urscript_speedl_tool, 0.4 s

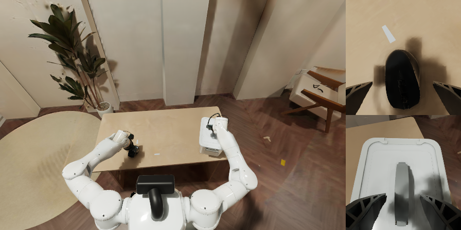R 337 970 701, 14 85 51, 98 -4 -21, 55. L -309 1136 619, 12 96 24, 90 0 -44, 85. Camera 1206, 1 76 65, 100 -2 0

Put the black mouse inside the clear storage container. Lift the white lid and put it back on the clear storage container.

speedl(in_tool([0.002, 0.000, 0.091, 0.01, -0.08, -0.01]), a=5) # right
rq_move(107) # right
speedl(in_tool([-0.011, 0.002, 0.105, -0.02, -0.04, 0.05]), a=5) # left
rq_move(2) # left
